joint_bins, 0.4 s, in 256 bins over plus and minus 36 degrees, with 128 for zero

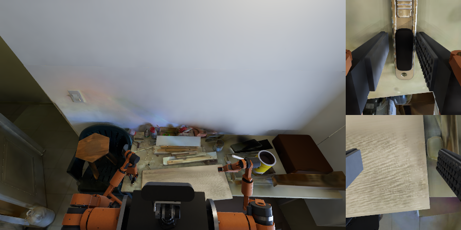R joints 121 -66 -84 -117 30 133 9, 372 -399 183, 25 1 -97, 1 -100 -1, 72. L joints -98 -90 121 -106 -9 123 -24, 347 311 23, -18 4 -98, -17 -99 -1, 28. Camera -80 -14 1319, 66 1 -75, 3 -100 1

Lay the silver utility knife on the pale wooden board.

128 128 128 128 128 128 128 252 127 128 128 128 128 128 128 0
